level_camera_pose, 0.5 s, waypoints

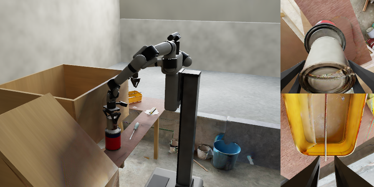R -49 772 2326, 0 100 0, -47 0 88, 25. L -181 717 1464, 1 100 0, 59 -1 -81, 74. Camera 919, 0 34 94, 100 0 0
R488693832500600500453500588025 L455679616501600500559499419074

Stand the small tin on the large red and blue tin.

R488693832499600500453500588026 L456684617501600499560499420063
